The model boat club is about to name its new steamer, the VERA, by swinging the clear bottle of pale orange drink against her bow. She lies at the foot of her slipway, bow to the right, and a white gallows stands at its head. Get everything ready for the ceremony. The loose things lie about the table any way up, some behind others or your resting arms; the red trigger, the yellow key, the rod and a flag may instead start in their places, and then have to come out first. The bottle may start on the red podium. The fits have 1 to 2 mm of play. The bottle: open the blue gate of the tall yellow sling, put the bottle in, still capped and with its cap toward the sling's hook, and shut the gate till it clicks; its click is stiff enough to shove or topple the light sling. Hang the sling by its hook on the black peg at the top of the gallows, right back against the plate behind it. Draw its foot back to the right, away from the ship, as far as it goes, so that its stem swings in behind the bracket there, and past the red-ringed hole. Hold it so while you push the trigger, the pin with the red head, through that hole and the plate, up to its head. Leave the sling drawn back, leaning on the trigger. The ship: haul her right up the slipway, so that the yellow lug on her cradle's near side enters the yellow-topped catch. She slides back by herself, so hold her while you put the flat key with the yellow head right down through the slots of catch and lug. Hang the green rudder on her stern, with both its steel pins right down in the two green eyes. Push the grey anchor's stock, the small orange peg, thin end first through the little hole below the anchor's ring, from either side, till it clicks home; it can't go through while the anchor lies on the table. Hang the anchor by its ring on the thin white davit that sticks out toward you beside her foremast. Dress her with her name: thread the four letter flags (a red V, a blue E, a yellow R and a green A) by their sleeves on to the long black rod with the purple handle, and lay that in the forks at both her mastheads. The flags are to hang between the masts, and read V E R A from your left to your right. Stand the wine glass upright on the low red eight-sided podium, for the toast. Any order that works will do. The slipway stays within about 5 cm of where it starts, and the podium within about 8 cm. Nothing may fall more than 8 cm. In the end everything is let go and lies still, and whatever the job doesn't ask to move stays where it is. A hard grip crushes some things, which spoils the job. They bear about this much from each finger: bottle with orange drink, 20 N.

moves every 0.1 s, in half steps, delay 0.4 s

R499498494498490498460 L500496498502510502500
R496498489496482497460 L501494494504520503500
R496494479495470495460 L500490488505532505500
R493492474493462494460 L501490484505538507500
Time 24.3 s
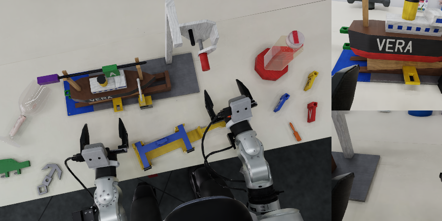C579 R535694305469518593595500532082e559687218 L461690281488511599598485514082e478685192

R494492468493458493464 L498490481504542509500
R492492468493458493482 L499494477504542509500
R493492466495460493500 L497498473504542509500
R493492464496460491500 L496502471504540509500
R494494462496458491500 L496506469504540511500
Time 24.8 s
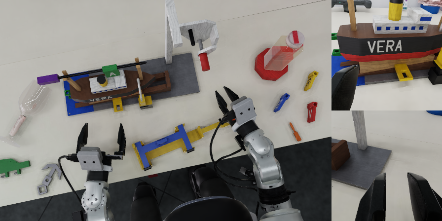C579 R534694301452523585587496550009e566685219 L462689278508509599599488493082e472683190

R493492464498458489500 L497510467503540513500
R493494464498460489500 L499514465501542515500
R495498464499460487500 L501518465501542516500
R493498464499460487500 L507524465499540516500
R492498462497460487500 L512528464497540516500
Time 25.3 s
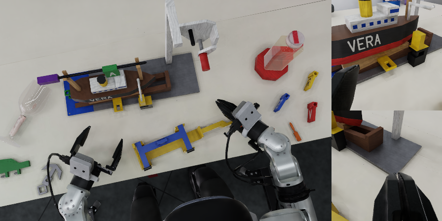C579 R531693293429530564565493576000e575681221 L464690272540509591592495460082e463680189

R490502461497462485500 L522534464492540517500
R488504461497462485500 L527536467490540516500
R485506462497462483500 L539536471489542514500
R485508464496462481500 L548536475487542514500
R484512470495468483500 L550530484488536510500
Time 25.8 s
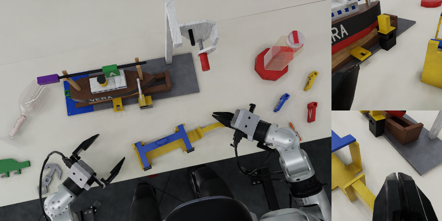C579 R529693284416539538537489592000e582676224 L467695264567516573574503432082e457678191

R486512477495474485500 L547522489488530508500
R489512483495480487500 L540516496491524504500
R494510489496486489500 L531512496493518505500e482492517
R499506494498494491500 L516508499495510503500e482490510
R498506498496494491500 L504502501
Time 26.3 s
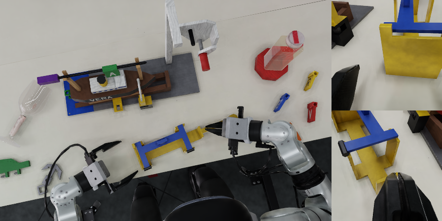C579 R524695276414550512507489599000e584673231 L477702258584526548549502413082e454678195

R494506501496492491500 L499496506
R494508501496492491500 L493496505
R496512499494494491500 L491496504
R496510499494494491500 L491496504
R496510501493494493500 L493498505
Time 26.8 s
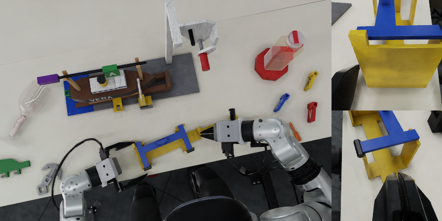C579 R521696273417556500495492600000e584672235 L483705257588530537539498408082e453677197

R500508502495496493500 L495498505
R503504505 L495498503
R505500507 L498500500e492492500
R506498509
R506496511
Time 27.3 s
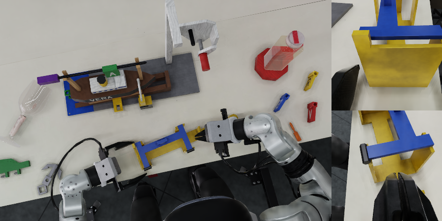C579 R518698271421560491487496599000e582672239 L483704257588530537539498408082e452677198

R504496511
R503498507
R501498504
hold
hold
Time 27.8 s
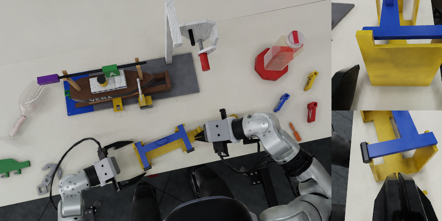C579 R518699271421561490486498599000e582672240 L482704257588530538540499408082e451676198

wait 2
R490508500 L509504504
R480516498 L519508508
R473524494 L530514514498500502500
R471526494 L538518516
R471526494500498500500 L534516513
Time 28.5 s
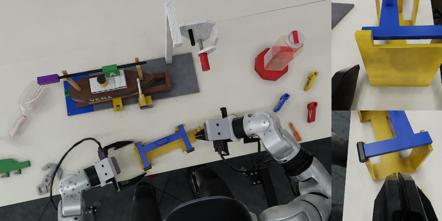C579 R518699272422561491487497599000e581672241 L483704257588530538540499408082e451676198

R469526494 L527512510499502504500
R479518494 L517508508
R489508496 L511504504
R497502495 L508502502
R495500497 L506500501
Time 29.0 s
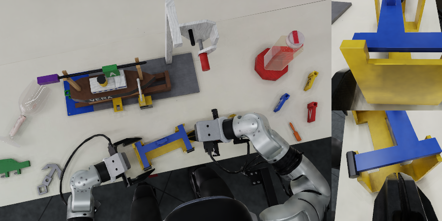C579 R513703271422561491487497599000e578675242 L488707260587530538541498409082e453678200

R495500495 L504500501500500500463
R495500495 L504500501500500500463
R496500497 L504498501500500500477
L504498501500502500477
L502500500500502500477
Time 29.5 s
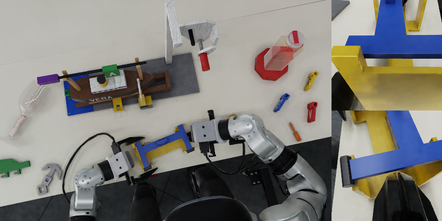C579 R511705271422562491486497599000e577676242 L490708260587531538540498409076e454679200

hold
hold
hold
hold
R498492498
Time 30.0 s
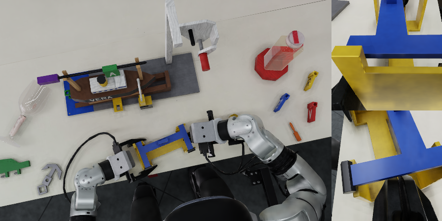C579 R511705271422561491486497599000e577676242 L490708261587532538540498408069e454679200

R495484497
R493472505500498502500
R493464513498496502500
R492454511496494501500
R495452505494494501500
R498446491494492501500
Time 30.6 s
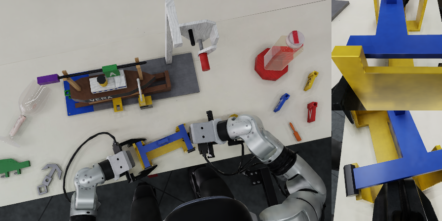C579 R510704271422562491486497599000e577676243 L490708261587532537540498408069e454679201

R498438479495490503500
R507442465495490503500
R519454459494494501500
R519468455494494499500
R517482459494494499500
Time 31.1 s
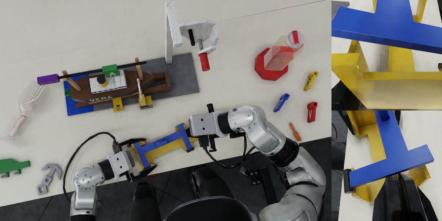C579 R510695272423563486483501599000e576673248 L490708261587531537540498408069e454679201

R516490464494494499500
R511494478
R508498481496496499500
R508504483
R510506482496496497500
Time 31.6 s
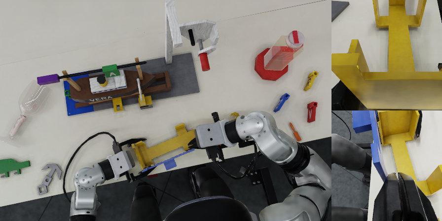C579 R513688264424562480478504597000e579670247 L490708261587531537540498408069e454679201

R510504484
R507504485498496498500
R508506483
R507504487496498499500
R506502491 L500500500500500500514
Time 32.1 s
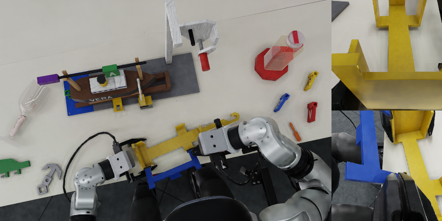C579 R515688260425562477476507597000e581670244 L490708261587531537540498408069e454679201

R505500497 L500500500500498500514
L500498500502500500511
L499494504
L499494504
L499496504
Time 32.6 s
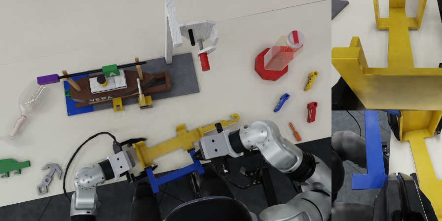C579 R516689258426562475474508596000e582670243 L490708260587532537540497408076e454679201

L499496504
hold
hold
hold
hold
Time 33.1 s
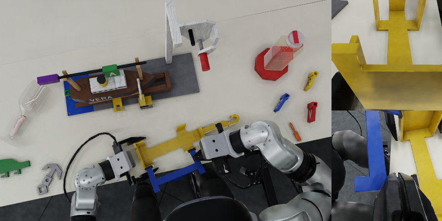C579 R516689258426562475474509596000e582670243 L490708261587532537540498408082e454679200

R503492505 L491498496
R506482509 L481494492
R518474514 L468488485
R528472514 L460482484
R533474519502506500540 L442486484496498507500
R532476521504508503540 L427492487494498519500
R530486533507522506540e526478473 L417498489490498531463
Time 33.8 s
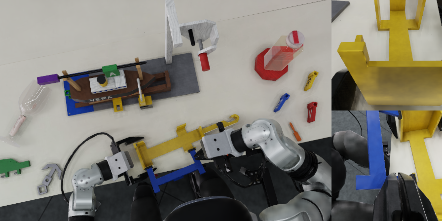C579 R517687258426562474474509596000e583669243 L488707260587532537539499408082e453678200

R530496541511532508540e525486460 L412500490486498536463
R518498532509526508535 L438500491491498525476
R517496538513528509519 L440500492490498529495
R524498542513534509506 L430500492487500534500
R533502548513542509500 L416500491485500544500
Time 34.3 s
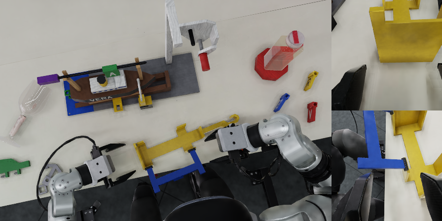C579 R525684262424562481482508598052e587666240 L474705257582545535539500408059e447672198

R534502552514544509500 L416498493485500544500
R536502552515544507500 L414498492485500544500e473446513
R539502551515544507500 L413496494484500546500e474446515
R539502549513544505500 L414498492482500545500
R539504547513544507500 L416498493483500543500
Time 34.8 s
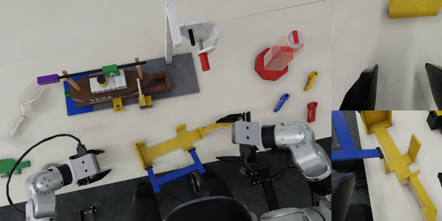C579 R530684269418557505507502600079e589667230 L459706255568568528537502407045e441664199

R542504545513544507500 L410496492482500545500
R542506545513544507500 L406498491482500545500
R544506546511544504500 L402496490484500546500
R542506543509542504500e486512479 L400496490484500546500e493470525
R531504529506528501500 L428496491487500532500e494474517
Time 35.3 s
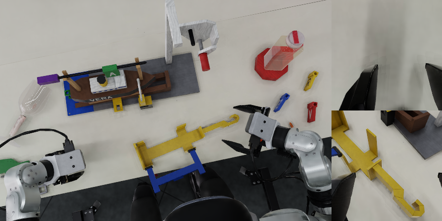C579 R537685279421550536539495592079e587671222 L442704254542589518533503406045e437654203

R527504526505528503500 L428496491488498530500
R529504528509532506500 L420498490487498534500
R528506524507528506500 L424494492489498532500
R530508524506528501500 L422496492489498532500
R533506527506530501500 L416496493487498532500
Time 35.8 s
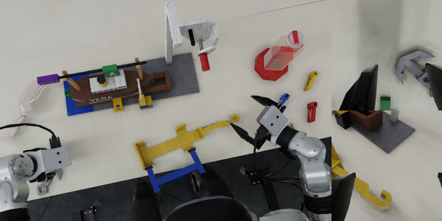C579 R545686287434544560564490577079e583674217 L426704253515599508529503404045e435649208

R529506526505528503500 L416494493490498531500
R534508532507532504500 L444498486490498520500
R539508537509536506500 L471500484494496511500
R544508542511540506500 L485496493499496506500
R546510544511542506500 L489494496
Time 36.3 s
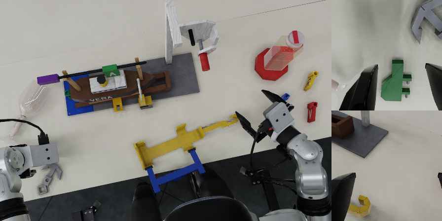C579 R551687293447538576579490561079e579678215 L411703254493600501527503404045e435649213

R548510547511542506500 L488492498
R546510546511542506500 L489492496e498484502
R544510546509540506500 L488494498e497484504
R541510541509534504500 L496500497
R532510533507526504500
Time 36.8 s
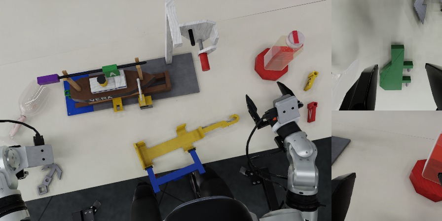C579 R560689302469529591594492534079e572682217 L407704252487599498526501404045e435650215

R527508528506522501500
R519504524506516501500
R514504521506512501500
R509502516504510503500
R505502513504508503500
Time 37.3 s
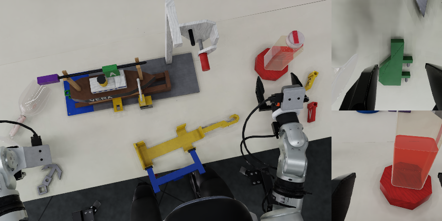C579 R569691311494522597600495508079e566686223 L406703252486599498527502404045e435648215

R505500513504508501500
R505500515504508501500
R503498515504506501500
R500500510
R495498505
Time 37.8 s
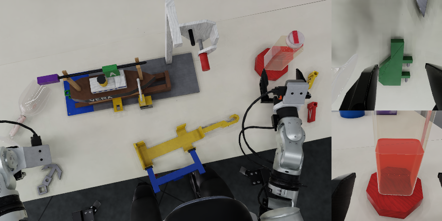C579 R573692315503519598600498498079e564687226 L406703252486599498528502404045e435648215

R493496505
R491494504
R491494504
R491494502
R491496502
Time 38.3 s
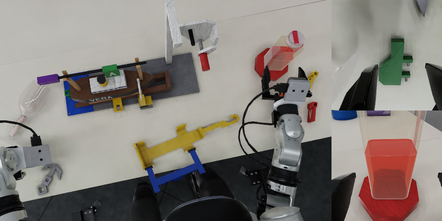C579 R575693317507518598600499494079e563687228 L406703252486599498528502404045e435648215

R491496502
R494496501
R498498502
R500498500
hold
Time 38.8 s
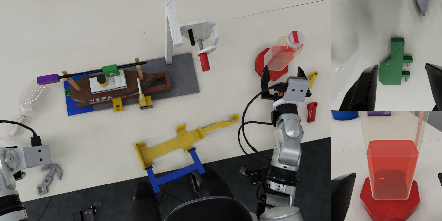C579 R575692317506518598600498494079e563687228 L405703252486599498528502404045e435648215

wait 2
R500502512
R501504523
R503510537498502498500
R506514542
R505514536496504497500
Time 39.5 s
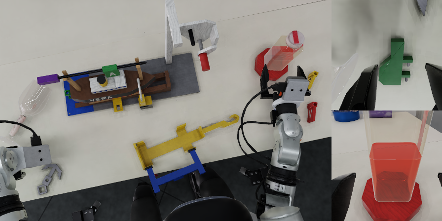C579 R574692318506517598600498494079e563687229 L405703252486599498528502404045e435648215

R505514526
R503510515
R502504509
R501502504
hold
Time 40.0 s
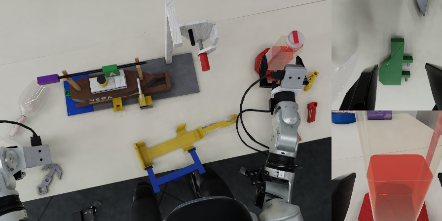C579 R574693325507517598600498493079e562686235 L405703252486599498528502404045e435648215

R502500502500500498495
R502498502500500498495
R502498502500500500490
R500500502500500500490
R500502502500500500490
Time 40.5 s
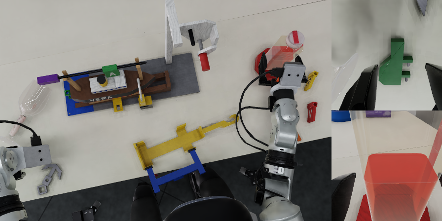C579 R574694326508518598600497493078e562685237 L405703252486599498528502404045e435648215

R500502500500500500490
R500498500500500500490
R500498500500500500490
R500498500500500500490
R500498500500500500490
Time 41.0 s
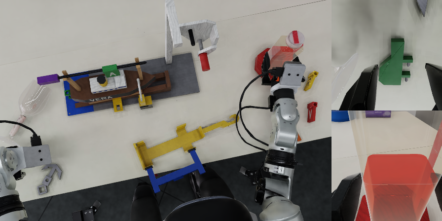C579 R574694327508518598600497493062e562685237 L405703252486599498528502404045e435648215

R500498500500500500495
R500498500500500500495
R500498500500500500495
R500498500500500500505
hold
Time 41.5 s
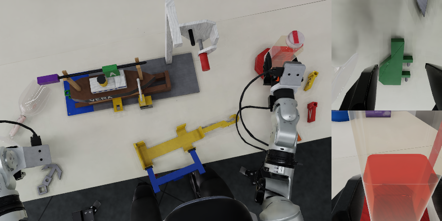C579 R574694327508518598600497493055e562685237 L405703252486599498528502404045e435648215

hold
hold
hold
hold
hold
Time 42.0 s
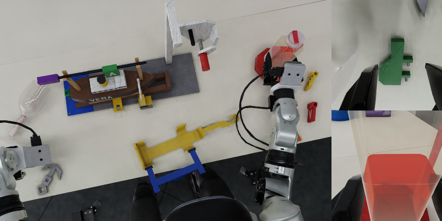C579 R574694327508519598600497493055e562685237 L405703252486599498528502404045e435648215

R500484500
R500470500
R500458500
R500454500
R500468502
R500482502
R500494500
R502494500
R502494502
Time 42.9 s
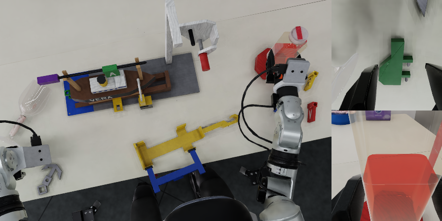C579 R574688327508519598600496493055e563685238 L405703252486599498528502404045e435648215

hold
hold
hold
hold
hold
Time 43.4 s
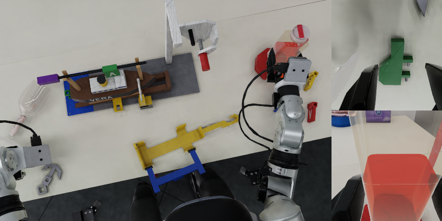C579 R574686327508519598600496493055e564684238 L405703252486599498528502404045e435648215

hold
R492474509505496497500 L498510500
R484450517507490493500 L496522501
R475430521512486492500 L494532501
R467426522512486492500 L494536499
R468432518511488494500 L494534499
R475452511509490496500 L496526499
R478460508507492495500 L496518497
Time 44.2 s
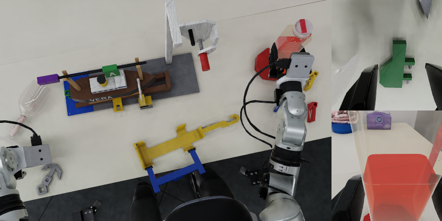C579 R574680329506515599600494495055e564683241 L405705253486599499528503404045e435649215

R480464508507492495500 L498512498
R478462508509494496500 L500512500
R483470505507494495500 L502510500
R485474503507496497500 L502508500
R487478501505496497500 L502508498
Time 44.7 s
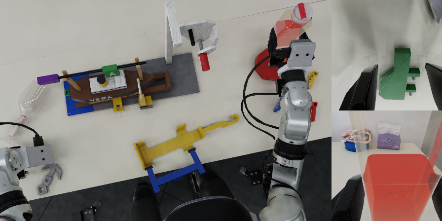C579 R569668333499507600600490502055e566681246 L404710253486599499528503404045e436652218

R489482502 L502508498
R489484502503498496500 L502508500
R489484504 L502510498
R491482504505498497500 L502508498
R496488501 L502506498
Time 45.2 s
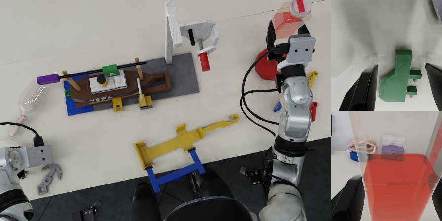C579 R566661334495502600599488505055e566679248 L404711253486599499528503404045e436653218

R498494500 L504506499
R498498500 L504506499
L502504498
hold
hold
